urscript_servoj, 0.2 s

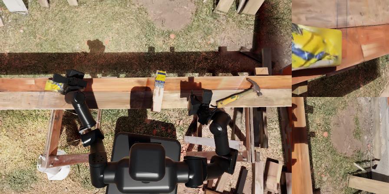R joints 6 -41 -18 -132 -94 66 -56, 455 -334 136, 79 -6 -61, -9 -100 -1, 87. L joints -29 14 19 -85 55 41 90, 512 547 71, 11 70 -70, 99 -15 0, 105. Camera 149 5 1471, 20 0 -98, 0 -100 0
servoj([0.1018, -0.7083, -0.3216, -2.3009, -1.6350, 1.1481, -0.9847]) # right
rq_move(43) # right
servoj([-0.5090, 0.2504, 0.3360, -1.4848, 0.9565, 0.7188, 1.5632]) # left
rq_move(0) # left

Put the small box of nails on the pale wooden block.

servoj([0.2359, -0.7539, -0.5383, -2.3003, -1.6150, 1.2033, -0.8147]) # right
rq_move(41) # right
